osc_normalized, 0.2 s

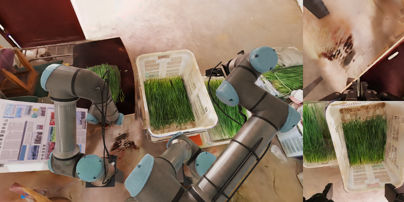R 377 -326 606, 47 3 -88, -1 100 3, 88. L 419 311 19, 0 0 -100, 50 87 0, 11. Camera -97 8 1248, 47 -3 -88, -2 -100 2

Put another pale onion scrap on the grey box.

[0.000, 0.000, 0.000, 0.000, 0.000, 0.000, -1.00, 0.002, 0.002, -0.011, 0.000, 0.000, 0.000, 0.78]
